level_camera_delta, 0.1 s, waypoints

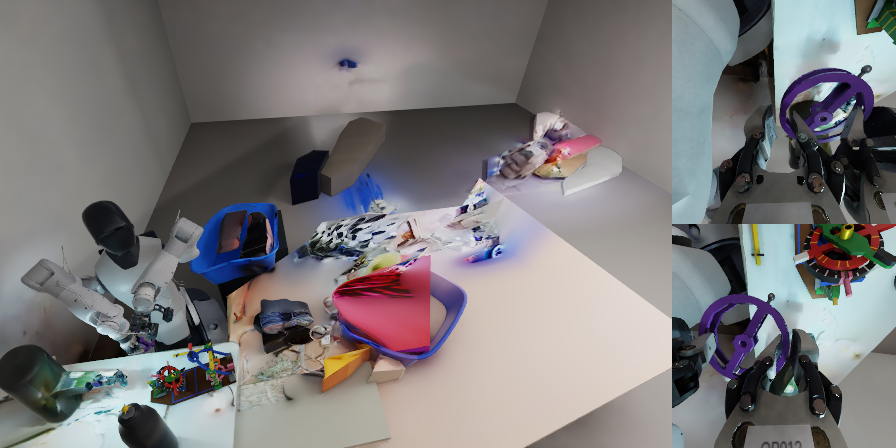R -879 1375 823, 10 99 4, 26 1 -97, 10. L -900 1364 926, -32 95 -7, 26 2 -97, 21. Camera 1658, 0 62 78, 100 0 0

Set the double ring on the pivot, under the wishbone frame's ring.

R500500499500500500490 L509469501499500500501
